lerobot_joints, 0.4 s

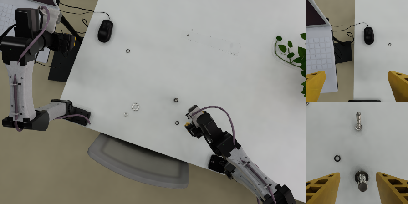R joints 57 67 39 -31 0 0, 154 -159 95, 27 44 -85, 84 -54 -1, 53. L joints 13 76 99 -84 6 11, 273 443 315, 49 0 -87, 1 -100 0, 94. Camera 72 8 1246, 8 3 -100, 32 -95 0
{"right_j1.pos": 56.9, "right_j2.pos": 67.0, "right_j3.pos": 38.8, "right_j4.pos": -30.7, "right_j5.pos": -0.4, "right_j6.pos": -0.3, "right_grip.pos": 57, "left_j1.pos": 12.7, "left_j2.pos": 76.4, "left_j3.pos": 98.6, "left_j4.pos": -83.8, "left_j5.pos": 6.3, "left_j6.pos": 10.8, "left_grip.pos": 100}

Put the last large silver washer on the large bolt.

{"right_j1.pos": 68.2, "right_j2.pos": 87.9, "right_j3.pos": 58.9, "right_j4.pos": -26.6, "right_j5.pos": 0.2, "right_j6.pos": 0.0, "right_grip.pos": 57, "left_j1.pos": 12.7, "left_j2.pos": 76.4, "left_j3.pos": 98.6, "left_j4.pos": -83.8, "left_j5.pos": 6.3, "left_j6.pos": 10.8, "left_grip.pos": 100}
